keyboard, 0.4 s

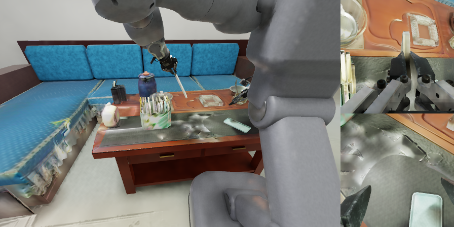R 384 382 750, -57 76 33, 57 7 82, 88. L 30 218 801, 35 66 67, 89 -46 -1, 8. Camera 550, 0 53 85, 100 0 0

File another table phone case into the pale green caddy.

R> d73 f56 s23 k9 e12 l15 L> a104 r19 s1 q7 j18 x8
